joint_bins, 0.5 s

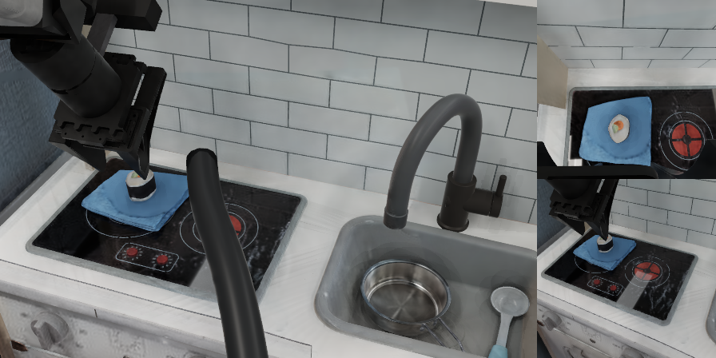R joints 14 100 66 -25 11 11, 385 73 145, 55 -6 -83, -2 -100 6, 52. Camera -118 -270 570, 76 26 -60, 32 -95 0

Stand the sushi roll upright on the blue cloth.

125 113 120 118 118 121 177
